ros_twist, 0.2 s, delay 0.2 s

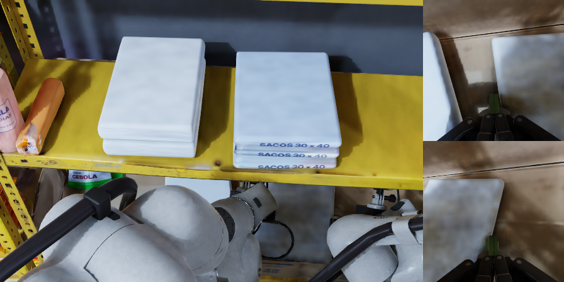R 594 -277 19, 66 31 -69, 11 -94 -31, 0. L 624 -82 21, 62 -25 -75, -26 -96 10, 0. Camera -108 -5 1101, 66 2 -75, 1 -100 -2

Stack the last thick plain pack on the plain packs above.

right_twist: {linear: {x: -0.006, y: 0.004, z: 0.055}, angular: {x: 0.00, y: 0.00, z: 0.00}}
right_gripper: {position: 0.000}
left_twist: {linear: {x: -0.006, y: -0.002, z: 0.051}, angular: {x: 0.00, y: 0.00, z: 0.00}}
left_gripper: {position: 0.000}
